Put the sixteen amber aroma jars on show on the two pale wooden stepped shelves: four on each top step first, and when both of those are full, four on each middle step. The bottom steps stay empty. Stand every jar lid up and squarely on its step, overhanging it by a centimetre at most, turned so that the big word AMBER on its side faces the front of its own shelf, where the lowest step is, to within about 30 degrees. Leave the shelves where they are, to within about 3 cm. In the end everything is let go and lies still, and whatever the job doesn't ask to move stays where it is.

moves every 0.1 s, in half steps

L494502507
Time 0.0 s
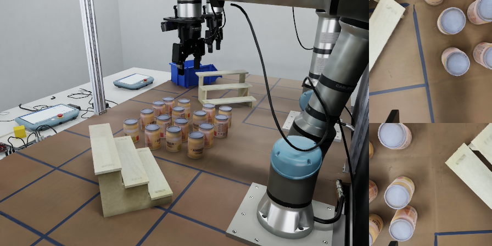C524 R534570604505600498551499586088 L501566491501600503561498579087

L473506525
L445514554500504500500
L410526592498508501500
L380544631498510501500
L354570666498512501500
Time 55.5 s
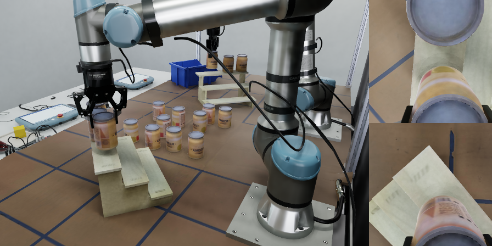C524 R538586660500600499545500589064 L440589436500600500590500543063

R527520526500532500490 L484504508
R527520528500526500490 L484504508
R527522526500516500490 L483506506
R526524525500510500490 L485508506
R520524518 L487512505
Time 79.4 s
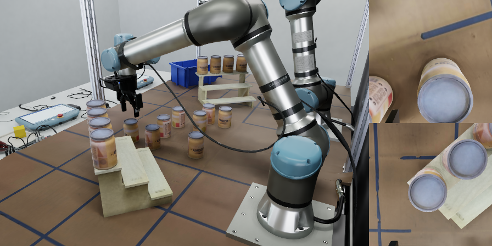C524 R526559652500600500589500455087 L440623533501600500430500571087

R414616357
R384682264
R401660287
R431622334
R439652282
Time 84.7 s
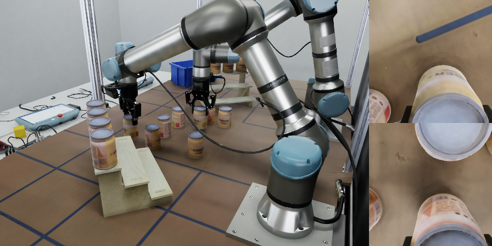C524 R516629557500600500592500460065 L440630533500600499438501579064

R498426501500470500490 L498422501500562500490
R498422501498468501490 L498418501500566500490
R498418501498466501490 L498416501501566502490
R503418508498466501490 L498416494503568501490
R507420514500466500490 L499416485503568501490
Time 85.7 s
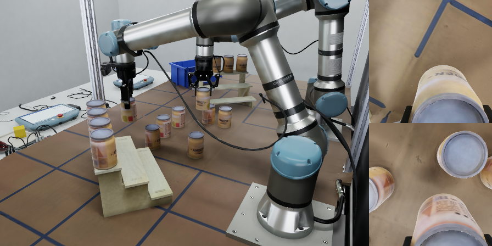C524 R520608563500600500600500493065 L440609527501600500503500600064

R541454555500466500490 L503452433500568500490
R541456555500466500490 L502452431501568502490
R541456555500466500490 L502452431501568502490
R541456555500466500490 L502452431501568502490
R542456557500468500490 L502452431500566500490
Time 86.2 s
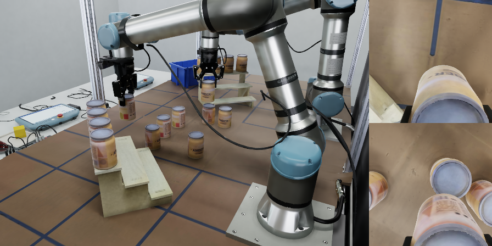C524 R526602571500600500599500511065 L441602517500600500538500592064

R542456557500468500490 L502452431500566500490
R542456557500468500490 L502452429500566500490
R541456555500466500490 L502452429500568500490
R541456555500466500490 L502454429500568500490
R541456555500466500490 L502454431500568500490
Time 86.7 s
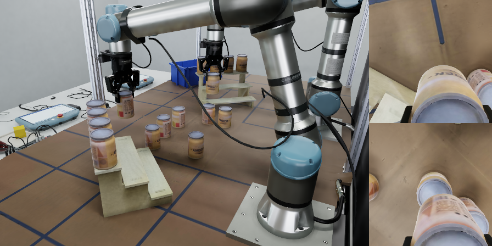C524 R532595579500600500596500528065 L441595506500600500568500574064

R541456555500466500490 L502454431500568500490
R541456555500466500490 L502454431501568502490
R541456555500466500490 L502452431501568502490
R541456553500468500490 L501454434501568502490
R538458552500468500490 L502456435500568500490
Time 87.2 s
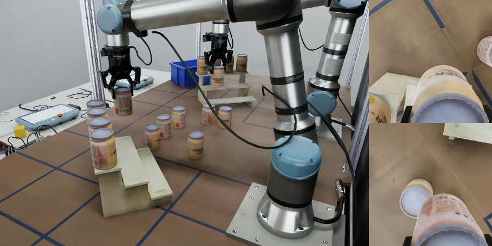C524 R538589587500600500590500544065 L441589496500600500589500545064

R534462545500470500490 L500462442500562500490
R530466540500472500490 L501466451500558500490
R522474530498478501490 L501474461500546500490
R515480524498482501490 L500480472500536500490
R510486516498488501490 L499486481500524500490
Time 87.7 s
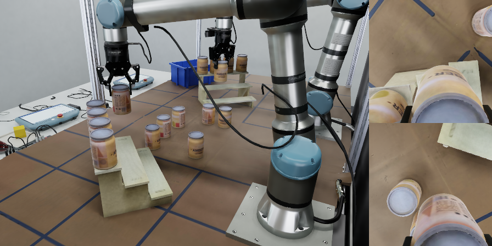C524 R542585592500600500583500556065 L442585490500600500598500519064

R505490509500492500490 L500490489500514500490
R502492506 L500494494500506500490
R501494502 L501494496
R501496502 L499496498
L499496498
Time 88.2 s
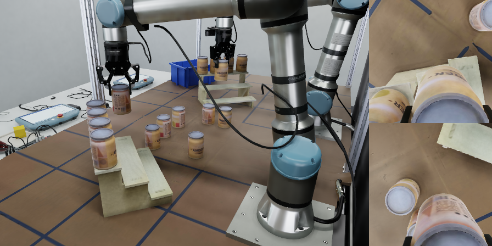C524 R543584593500600500582500558065 L442584489501600499599499515064

L499496498
L499496498
L499496498
L499496498
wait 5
R502502510
R510510534500498500490
R525520569500496500490
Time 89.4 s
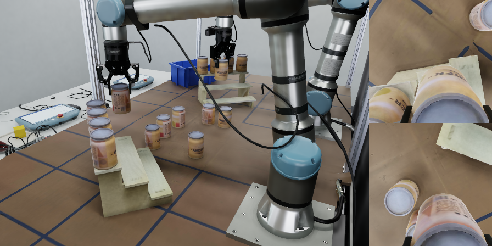C524 R543584595500600500581500558065 L442584488500600500599500515064

R546534609500492500490
R570546645500488500490
R592556671500484500490
R615564686500482500490
R633568690498482501490
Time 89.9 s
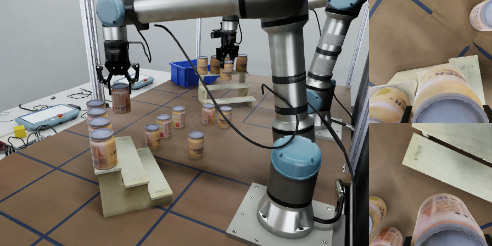C524 R554590616500600500577500563065 L442584488500600500599500515064

R647568680498482501490
R652566664498482501490
R645560639500484500490
R628550611500486500490
R599538579500490500490
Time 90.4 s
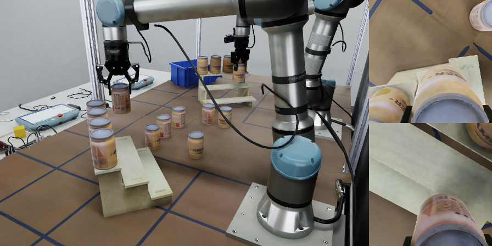C524 R575599640500600500572500570065 L442584488500600500599500515064

R567526548500494500490
R539516526
R519510512
R508506505
R503504503
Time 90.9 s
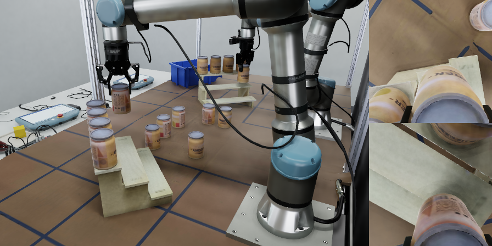C524 R581601645500600500570500571065 L442584488500600500599500515064

hold
hold
hold
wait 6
R503500503 L499510498500508500490
R505502507500496500490 L500520494500516500490
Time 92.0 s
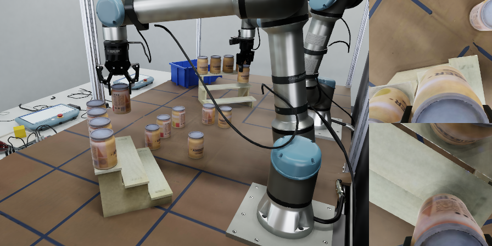C524 R581602645500600500570500571065 L442584488500600500599500514064

R509504512 L499528492500532500490
R510504516500492500490 L500536489500544500490
R511504517500492500490 L499538485500554500490
R511504517500492500490 L499540485500560500490
R511504519500494500490 L501540485500562500490
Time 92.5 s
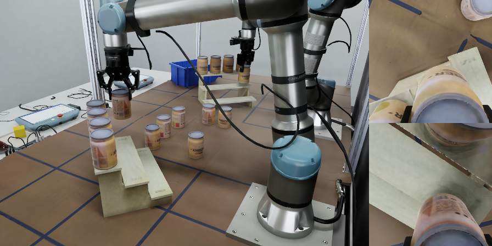C524 R583603647500600500568500574065 L442589487500600500600500491064

R511504519 L501540485501564502490
R511504519 L500538483501564502490
R512504521 L500538483501564502490
R512504521 L498538484500564500490
R512504521 L498538484500564500490
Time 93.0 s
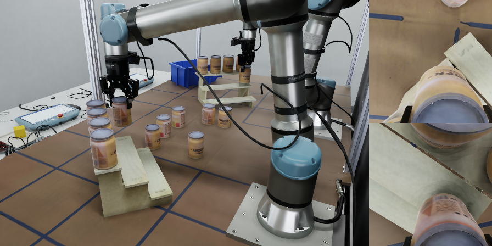C524 R584603650500600500567500574065 L442595485500600500591500459064

R512504521 L499538485500560500490
R511504519 L499540485500556500490
R509504520 L501542485500544500490
R509504520 L501542485500534500490
R509506520 L501542485500522500490
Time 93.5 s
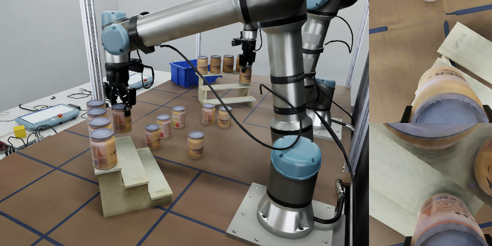C524 R586605652500600499567500575065 L442600483500600500577500436064

R509508518 L499544485500514500490
R508512516 L498540490500506500490
R507516512 L499536492
R505516509 L500530494
R504516505 L499524496
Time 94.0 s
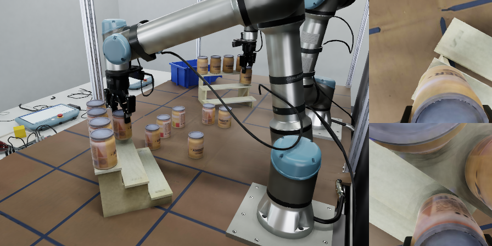C524 R587606655500600500567500575065 L442606482500600500574500433064

R501514502 L499518496
R501510502 L499514496
R500508500500498500514 L499510496500500500514
R500504500500498500510 L499508498500500500510
R500502500500498500510 L499504498500500500510
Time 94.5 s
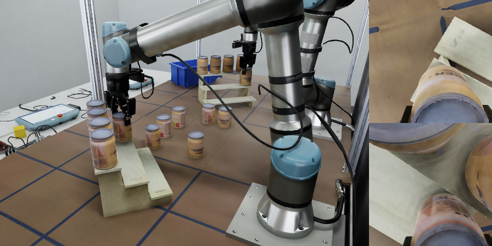C524 R587608655500600500566500575066 L442608482500600500574500433065

R500500500500500500510 L499502498500500500510
R500490500500500500507 L499492498500500500507
R500480500 L499482498
R500456500 L499458498
R501432502 L499434498
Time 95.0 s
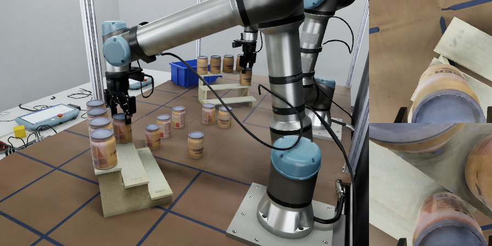C524 R587606655500600499566500575075 L442606482500600500574500433074

R490404491 L513406502500500500504
R482382481 L526384507500500500505
R474386469500500500508 L540388511500500500509
R468396459500500500508 L551398517500500500509
R471420462500496500513 L546422515500504500510
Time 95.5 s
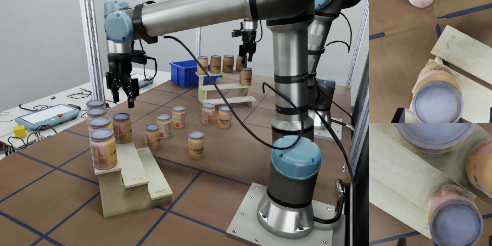C524 R585591652500600499566500575079 L446591483500600500574500433080

R475440467500492500513 L539442513500508500509
R484462478502492499505 L526462507500508500505
R489476487502494499505 L517478505500506500505
R493486494 L510488503
R497490497 L504494501
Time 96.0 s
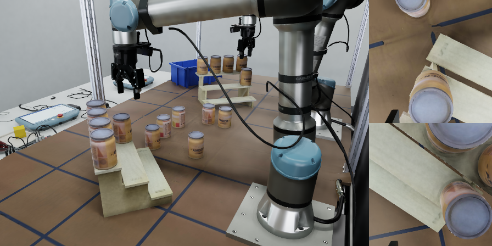C524 R582586648500600500564500577088 L450586485500600500572500431087

R499494498 L503496501
R499494498
R500496500
R500496500
R500496500
R500496500
R500496500
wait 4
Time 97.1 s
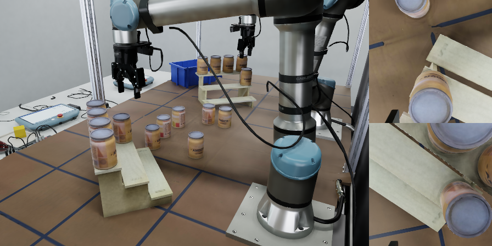C524 R582585648500600500564500577088 L450585485500600500572500430087

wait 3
L503522520500504500500
L513578570500514500500
L534650634500526500500
L566716687500538500500
L563688660500532500500
L584696661500534500500
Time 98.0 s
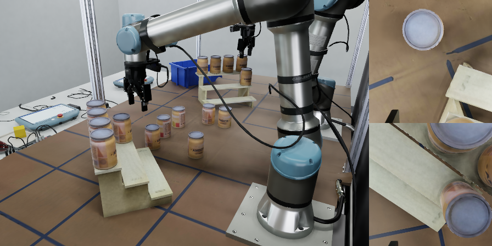C524 R582585648500600500564500577088 L455605503500600500562500422087

L581662628500528500500
L563620590499520498500
L544578556499514498500
L526546529499508498500
L514524514
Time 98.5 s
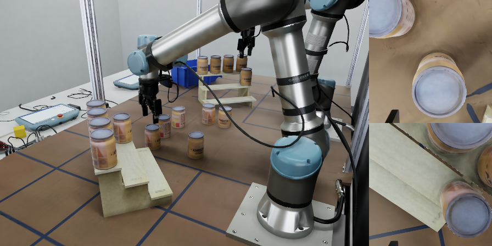C524 R582585648500600500564500577088 L463622516500600500554500416087

L507514506
L503508503
L503506501
L503506501
L503504501
hold
R490506495500498500500
R456520480500492500500
R411544454500484500500
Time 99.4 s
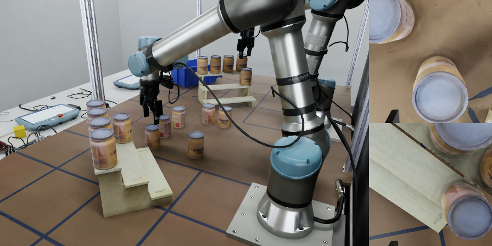C524 R580586648500600500563500578088 L464623517500600500553500415087

R358570416500474500500
R313598373500464500500
R344582387500470500500
R327598346500464500500
R320612306500462500500
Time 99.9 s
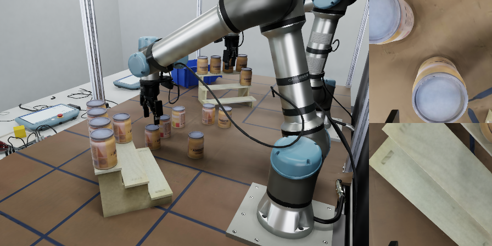C524 R557598632500600500550500587088 L464623517500600500553500415087

R359592336500468500500
R356604299500466500500
R369608275500464500500
R401586317500472500500
R413588304500470500500
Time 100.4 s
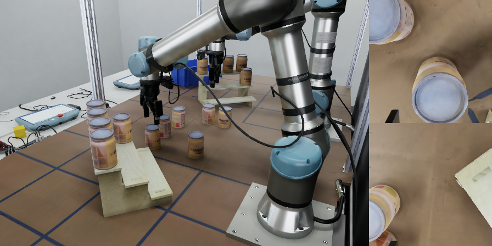C524 R535613603500600500534500594088 L464623517500600500553500415087

R433580318500474500500
R452566345500478500500
R468548388500484500500
R483530430500490500500
R491516463
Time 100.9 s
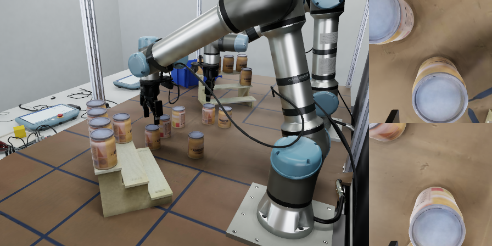C524 R528622582500600500524500597088 L464623517500600500553500415087

R496508482
R499504492
hold
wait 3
R500508500 L499508503
R500516500 L500516506
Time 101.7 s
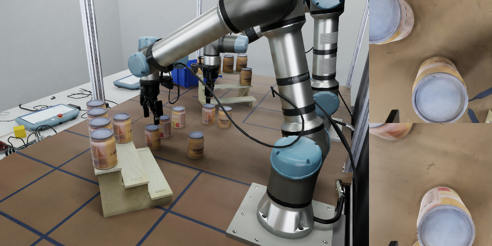C524 R528623581500600500523500597088 L464623517500600500553500415087

R500524500 L501526508
R500530500 L502532510
R500534500 L503536508
R500536500 L502538506
R500536500500500500495 L501540504500500500495
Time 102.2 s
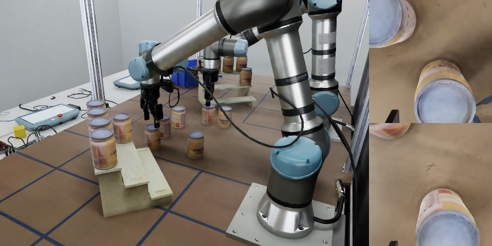C524 R528628580500600500523500597088 L464627518500600500553500416087

R500538500500500500495 L501540502500500500495
R501538502500500500494 L502540499500500500494
R501538502 L502540499
R501536502 L502538499
R499532503 L502536499
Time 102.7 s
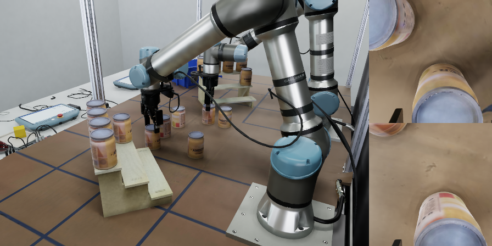C524 R528633580500600500523500597082 L464633518500600500554500416081

R498528501 L500530500
R499522503 L500526500
R501514502 L500516500
R501506502 L500508500
R501498502500500500460 L502502499500500500460
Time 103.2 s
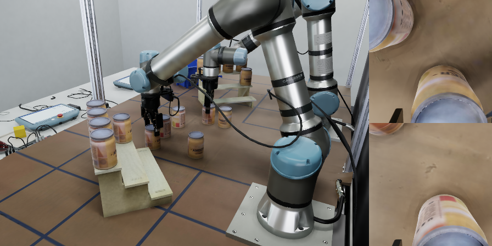C524 R528636580500600500523500597082 L464636518500600500554500416081

R501494502500500500460 L502496499500500500460
R501490502500500500460 L502494499500500500460
R501488502 L502490499
R499484503500500500460 L502486499500500500460
R496482501500500500460 L500484500500500500460
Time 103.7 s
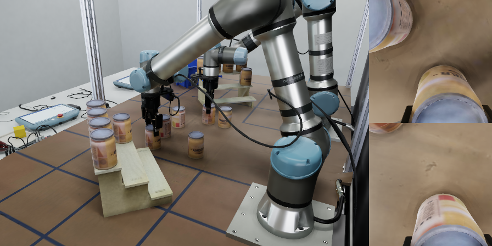C524 R529635580501600500523500597064 L465635518500600500554500416064

R498474505500500500460 L498476501500500500460
R500468506501500502460 L498470501500500500460
R508454521501510502490 L498456501500496500490
R515442535501518502490 L500444500500492500490
R531430561500534500490 L500432500500484500490
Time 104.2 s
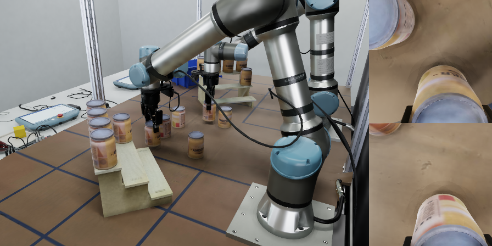C524 R529631582500600500526500597064 L464630518501600500555500416064

R543422582500546500490 L500422500500480500490
R555412603500556500490 L498414490501474502490
R564406617500564500490 L498408477501472502490
R570402628501566502490 L494402443501470502490
R574398633501568502490 L490400408500470500490
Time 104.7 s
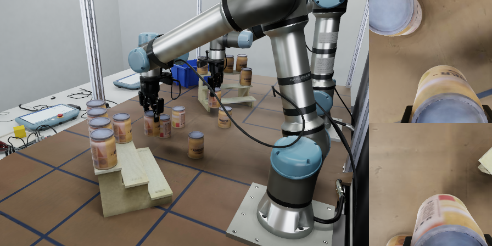C524 R538618597501600500552500585064 L464618516500600500565500424064

R559420602501552502490 L491422418500476500490
R559420602500554500490 L493422398500476500490
R560418606500554500490 L492422386500476500490
R566410616500560500490 L490414369500474500490
R572404627500564500490 L488408355500472500490
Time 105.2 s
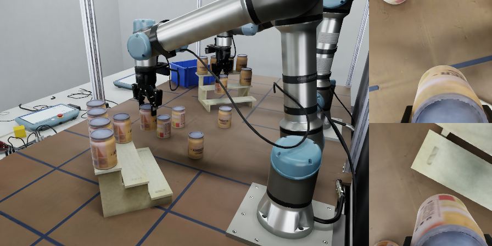C524 R547606614500600499575500566064 L463605500500600500574500433064

R572402627500566500490 L489406355500470500490
R571404625500568500490 L490408357500470500490
R564414611501564502490 L492420373500472500490
R555424597503560501490 L494430389500474500490
R542442574503548501490 L495448417500480500490
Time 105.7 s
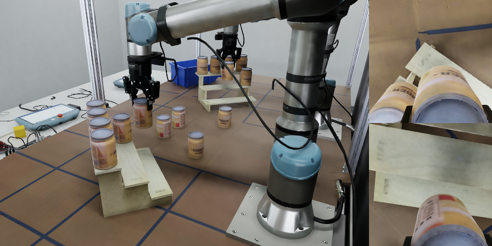C524 R557593631500600499592500538064 L461593480500600500583500445064

R531456555500538500490 L496460437500484500490
R521470535500524500490 L498474460500490500490
R512480521500514500490 L497484475500494500490
R507488512500508500490 L498490488
R502492506 L498494494
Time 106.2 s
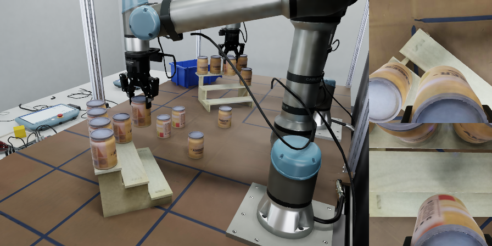C524 R560589636500600499597500526064 L461589474500600500586500449064

R501494504 L499496496
R501494502 L499498498
R501496502
R501496502
R501496502
R501496502
R501496502
R501496502
R501496502
hold
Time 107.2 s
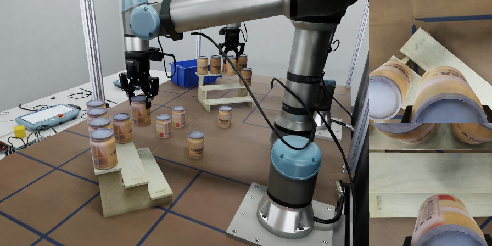C524 R560589637500600500597500525064 L461589474500600500586500449064

hold
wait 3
L495526468
L490576408
L489602378
L492590392
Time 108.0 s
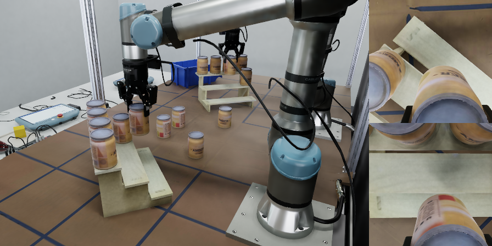C524 R560589637500600500597500525064 L459595466500600500586500450064

L497566422
L499538456
L501518478
L500508489
L501504496
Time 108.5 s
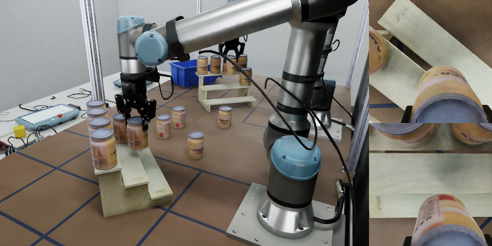C524 R560589637500600500597500525064 L459601458500600500586500450064

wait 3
R502508506500506500490 L494502502
R507516512500512500490 L491502503
R511522517500524500490 L486504507
R515526522500534500490 L482504509
R515528524500542500490 L480506509
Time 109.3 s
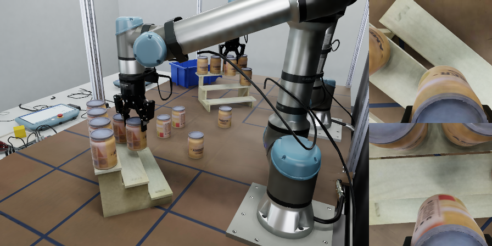C524 R561591638500600500598500517064 L458602458500600500586500450064

R516530526500546500490 L481506511
R516530526500548500490 L481506511
R516530526500550500490 L481506511
R516530526500550500490 L481506511
R516532526500552500490 L481506511
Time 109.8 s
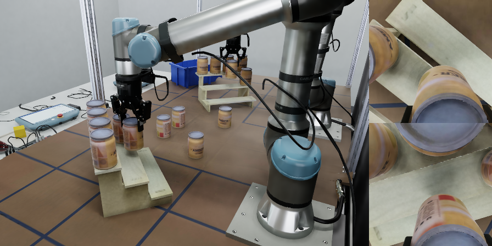C524 R563595642500600500600500493064 L455603460500600500586500450064

R517532528500552500490 L479506512
R517532528500552500490 L479506512
R517530528500548500490 L479506512
R516530526500544500490 L481506511
R516530526500534500490 L481506511
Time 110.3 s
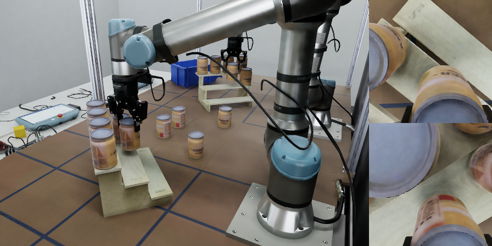C524 R565600646500600500595500468064 L452604461500600500586500450064

R516530526500526500490 L481506511
R513532525500518500490 L481508511
R513534523500512500490 L483510511
R511532517500506500490 L486516509
R509530514 L488520509
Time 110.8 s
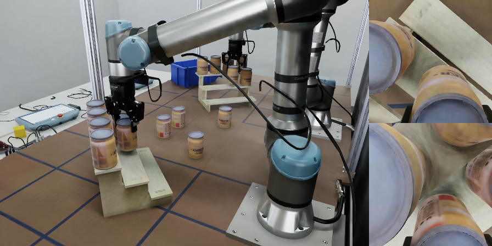C524 R567605649500600500591500459064 L450605462500600500586500450064

R505526509 L491520505
R504522505 L495518504
R501516504 L499516503
R501512502 L501514502
R501508502500500500514 L501510502500498500514
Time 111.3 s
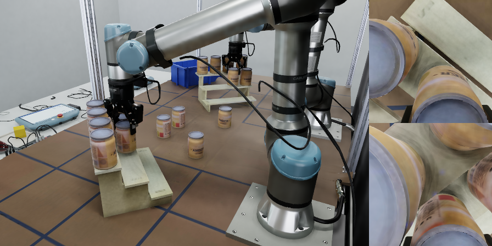C524 R568608650500600500591500459064 L449607463500600500586500450064

R503506501500500500510 L501508502500498500510
R503504501500500500510 L501506502500498500510
R503502501500500500510 L501504502500500500510
R503492501500502500507 L501494502499500498508
R501484502 L501486502
